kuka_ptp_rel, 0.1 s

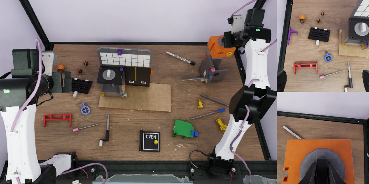R joints -14 117 125 -58 -13 -15, 520 -380 276, 66 8 -74, 12 -99 0, 12. L joints 2 67 101 -85 2 1, 236 310 365, 64 -1 -77, 1 -100 2, 96. Camera -178 25 979, 51 -1 -86, 0 -100 1

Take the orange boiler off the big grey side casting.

R: PTP_REL {A1 1.13, A2 -1.35, A3 -2.30, A4 2.12, A5 0.58, A6 0.93}
R: GRIP(0.0)
